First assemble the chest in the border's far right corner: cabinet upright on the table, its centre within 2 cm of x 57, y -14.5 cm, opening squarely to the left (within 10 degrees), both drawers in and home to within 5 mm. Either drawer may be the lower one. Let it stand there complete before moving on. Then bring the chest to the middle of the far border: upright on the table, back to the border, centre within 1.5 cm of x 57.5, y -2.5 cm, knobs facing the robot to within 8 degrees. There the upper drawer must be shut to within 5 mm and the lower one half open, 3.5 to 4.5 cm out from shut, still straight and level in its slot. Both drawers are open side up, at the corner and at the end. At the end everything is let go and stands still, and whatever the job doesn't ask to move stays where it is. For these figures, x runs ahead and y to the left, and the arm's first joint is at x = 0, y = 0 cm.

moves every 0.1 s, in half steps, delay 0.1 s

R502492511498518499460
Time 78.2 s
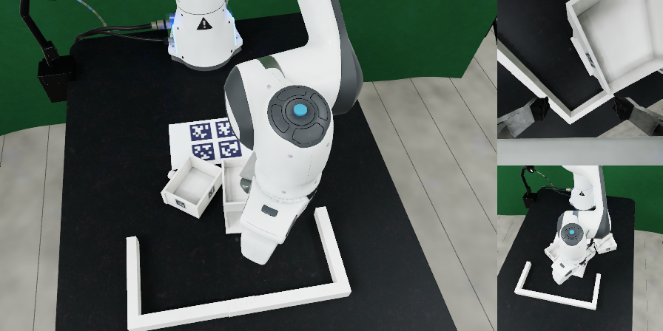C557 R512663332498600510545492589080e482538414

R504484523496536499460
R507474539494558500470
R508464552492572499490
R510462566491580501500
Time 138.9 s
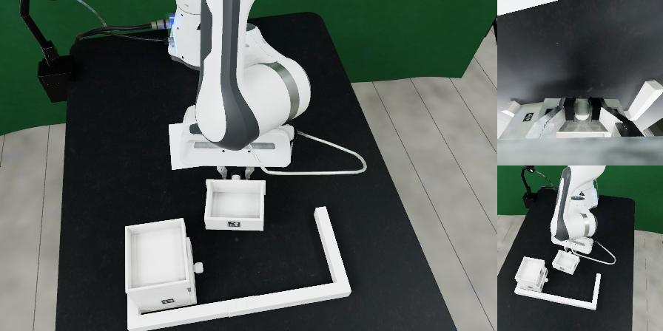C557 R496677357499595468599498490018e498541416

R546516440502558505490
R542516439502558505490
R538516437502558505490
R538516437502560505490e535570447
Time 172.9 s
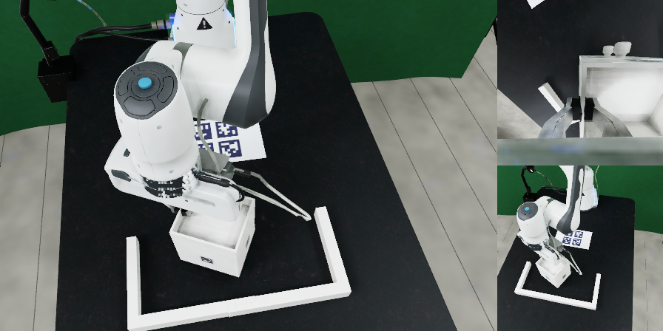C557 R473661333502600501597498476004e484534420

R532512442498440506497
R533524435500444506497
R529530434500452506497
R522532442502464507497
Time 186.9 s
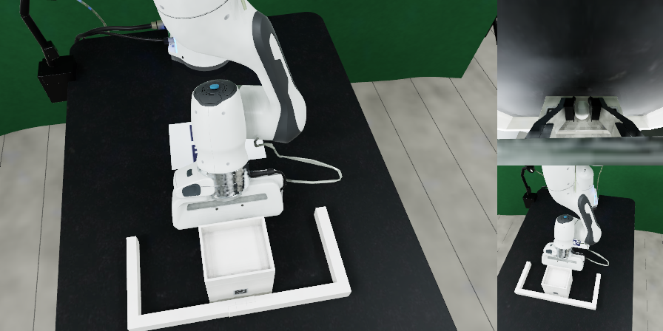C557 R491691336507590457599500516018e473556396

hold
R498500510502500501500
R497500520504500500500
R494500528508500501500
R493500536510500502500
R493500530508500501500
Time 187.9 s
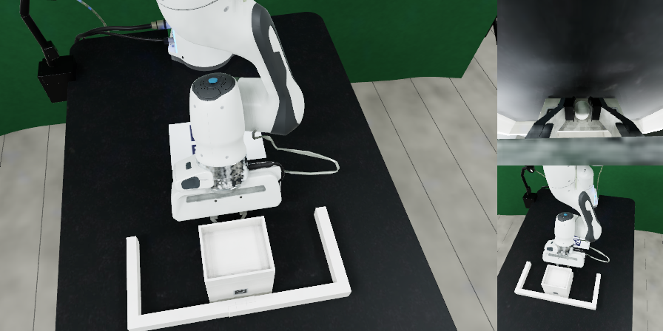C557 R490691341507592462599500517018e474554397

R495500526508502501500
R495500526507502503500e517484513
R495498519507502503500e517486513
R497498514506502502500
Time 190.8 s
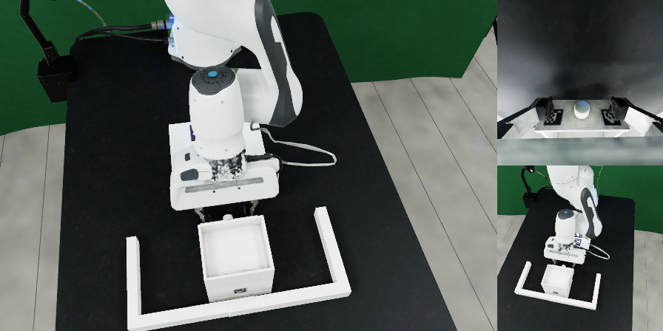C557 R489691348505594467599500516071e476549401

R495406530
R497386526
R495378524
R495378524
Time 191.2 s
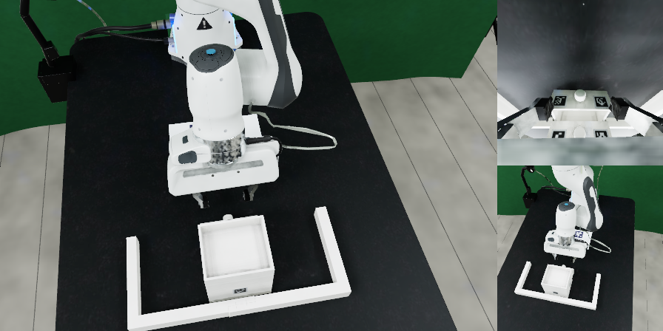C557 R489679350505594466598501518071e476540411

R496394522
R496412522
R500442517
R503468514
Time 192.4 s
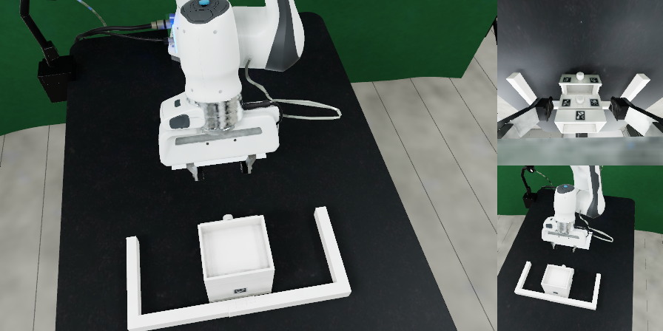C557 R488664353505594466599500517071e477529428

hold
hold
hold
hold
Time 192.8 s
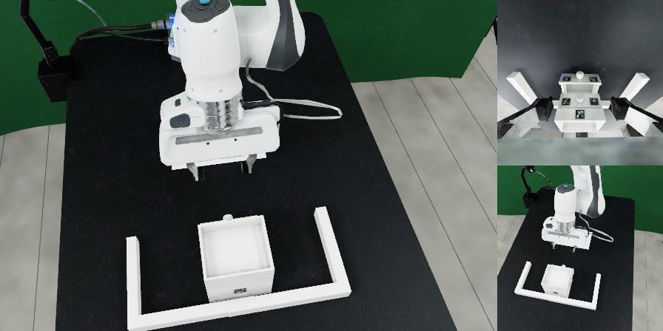C557 R488664353505594466599500517071e477529428

hold
hold
hold
hold
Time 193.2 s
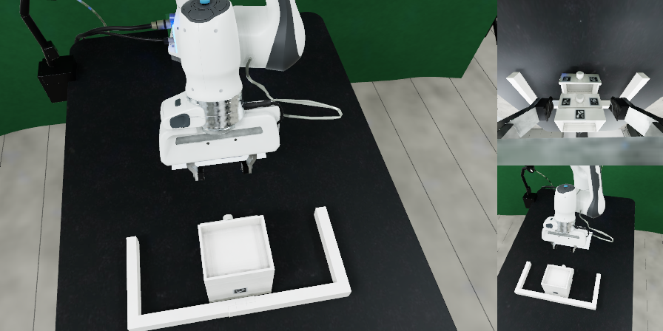C557 R488664353505594466599500516071e477529428

hold
hold
hold
hold
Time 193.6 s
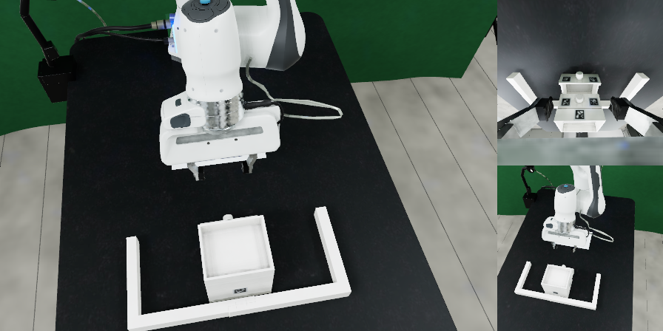C557 R489664353505594466599500516071e477529428

hold
hold
hold
hold
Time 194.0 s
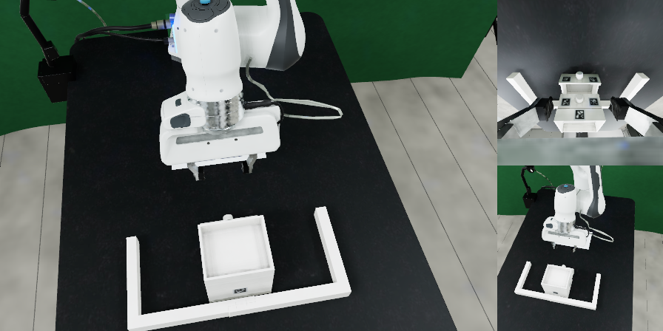C557 R489664353505594466599500516071e477529428

done
